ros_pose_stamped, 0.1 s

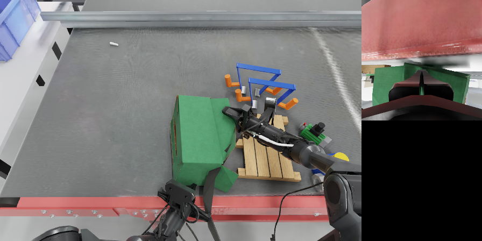R 427 -199 147, 74 65 -16, 0 24 97, 3. L 237 -68 27, 74 -51 -44, 56 83 -2, 0. Camera 0 -9 746, 57 -5 -82, -10 -99 -1
right_pose: {position: {x: 0.4272, y: -0.1991, z: 0.1468}, orientation: {x: 0.250, y: 0.719, z: 0.565, w: 0.318}}
right_gripper: {position: 0.0028}
left_pose: {position: {x: 0.2366, y: -0.0682, z: 0.0268}, orientation: {x: 0.240, y: 0.813, z: -0.164, w: 0.504}}
left_gripper: {position: 0.0000}

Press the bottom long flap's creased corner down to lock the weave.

right_pose: {position: {x: 0.4244, y: -0.1963, z: 0.1468}, orientation: {x: 0.244, y: 0.721, z: 0.568, w: 0.313}}
right_gripper: {position: 0.0000}
left_pose: {position: {x: 0.2455, y: -0.0731, z: 0.0315}, orientation: {x: 0.248, y: 0.807, z: -0.155, w: 0.514}}
